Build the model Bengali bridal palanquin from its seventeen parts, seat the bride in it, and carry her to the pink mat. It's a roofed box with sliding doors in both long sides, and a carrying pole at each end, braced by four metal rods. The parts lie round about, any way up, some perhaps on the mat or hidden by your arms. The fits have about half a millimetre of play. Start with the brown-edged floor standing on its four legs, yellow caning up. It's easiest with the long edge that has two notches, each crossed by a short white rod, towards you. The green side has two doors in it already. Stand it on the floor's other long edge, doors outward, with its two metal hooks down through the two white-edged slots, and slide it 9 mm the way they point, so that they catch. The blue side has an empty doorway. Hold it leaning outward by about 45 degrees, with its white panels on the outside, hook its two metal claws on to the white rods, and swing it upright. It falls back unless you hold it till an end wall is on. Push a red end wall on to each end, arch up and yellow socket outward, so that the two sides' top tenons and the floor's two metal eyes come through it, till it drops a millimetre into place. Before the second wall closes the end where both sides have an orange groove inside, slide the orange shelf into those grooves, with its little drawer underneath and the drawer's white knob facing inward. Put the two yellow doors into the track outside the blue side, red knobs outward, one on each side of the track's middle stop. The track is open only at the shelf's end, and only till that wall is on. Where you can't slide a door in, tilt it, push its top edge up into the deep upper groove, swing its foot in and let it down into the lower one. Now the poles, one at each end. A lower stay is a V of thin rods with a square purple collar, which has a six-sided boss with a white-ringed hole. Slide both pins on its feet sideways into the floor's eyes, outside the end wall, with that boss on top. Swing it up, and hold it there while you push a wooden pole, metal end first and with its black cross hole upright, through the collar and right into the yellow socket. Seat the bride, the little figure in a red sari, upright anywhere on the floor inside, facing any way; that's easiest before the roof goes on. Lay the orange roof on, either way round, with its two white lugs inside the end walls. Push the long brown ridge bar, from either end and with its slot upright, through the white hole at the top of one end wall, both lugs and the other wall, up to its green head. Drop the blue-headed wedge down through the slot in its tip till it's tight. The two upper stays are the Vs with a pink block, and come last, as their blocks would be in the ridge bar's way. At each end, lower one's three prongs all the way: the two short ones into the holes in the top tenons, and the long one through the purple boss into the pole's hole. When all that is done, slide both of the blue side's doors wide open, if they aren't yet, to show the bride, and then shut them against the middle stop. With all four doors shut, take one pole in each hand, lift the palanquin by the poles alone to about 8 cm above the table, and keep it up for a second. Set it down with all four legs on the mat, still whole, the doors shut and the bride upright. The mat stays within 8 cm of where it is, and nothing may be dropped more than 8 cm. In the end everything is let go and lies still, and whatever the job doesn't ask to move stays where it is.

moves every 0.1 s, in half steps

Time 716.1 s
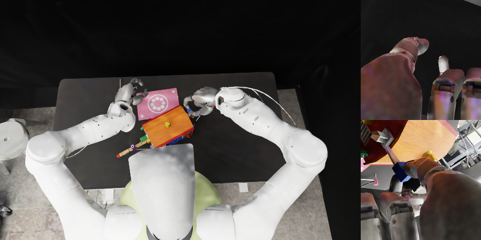C571 R515754350451583475548502412011e603692288 L462762383558562553435497576026e398695288

L477512504500494498500
L475514504500494500500
L477514506500492500500
L477514506498492498500
L475514504498494498500e492520490
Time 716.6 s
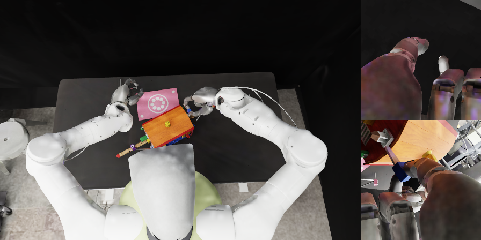C571 R515754350451583475548502412011e603692288 L456765384555562556430498571026e397698287

L475514504500494500500e492520490
L481514503
L483512503498496498500
L479514504498494498500
L477516504500492500500
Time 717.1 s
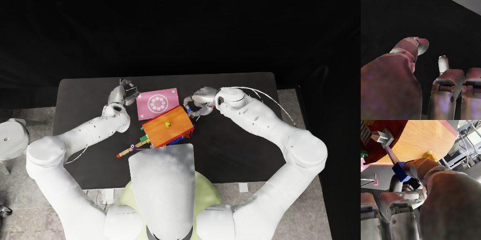C571 R515754350451583475548502412011e603692288 L450769385552562559426499567026e396701285

L477516504500494500500
L477516504498494498500
L477516504498494498500
L477516504500494500500
L483512503
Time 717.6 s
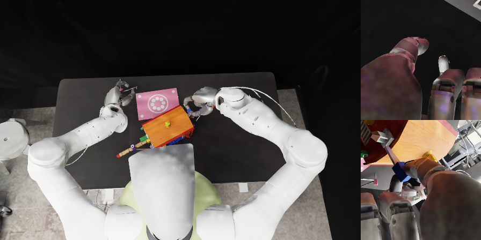C571 R515754350451583475548502412011e603692288 L444773386549562561422500563026e396704285

L483512503500496498500e495520491
L479514504498494498500e495522491
L475518504498492500500
L477516504500494500500
L477516504500494498500
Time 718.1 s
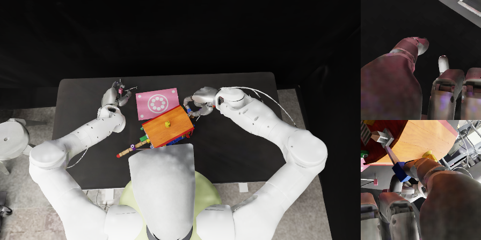C571 R515754350451583475548502412011e603692288 L438776388547561564419501558026e395707283

L479516504498494498500
L479516504498494500500
L483512503500496500500
L486510501500496500500
L486510501500494500500
